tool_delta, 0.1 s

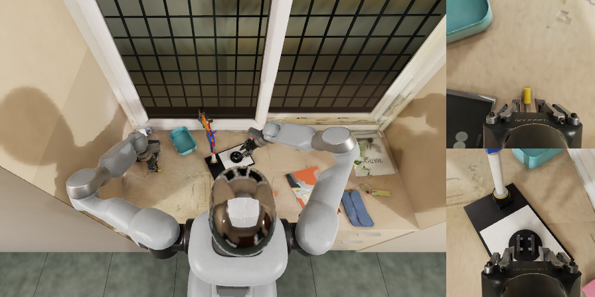R 71 1240 692, -50 86 9, 17 -1 99, 44. L -397 1284 618, 9 100 2, 18 1 -98, 26. Camera 1309, -2 86 50, 100 2 0

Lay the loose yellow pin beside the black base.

R500500500500500500499 L499500507500500500501
